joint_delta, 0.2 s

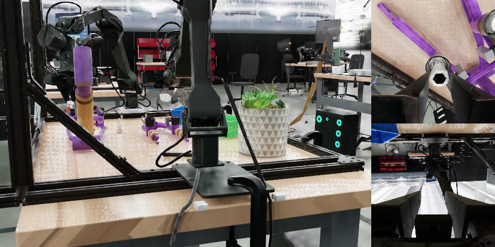R joints -9 105 53 40 -13 -1, 40 55 176, -8 97 -23, -100 -8 2, 32. L joints -38 119 103 -59 -13 -172, -261 70 132, 0 -32 -95, 72 -65 22, 20. Camera -283 -1223 269, 30 94 -17, 95 -30 0

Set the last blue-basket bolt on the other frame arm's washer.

R500500500500500500501 L504512505501505496480
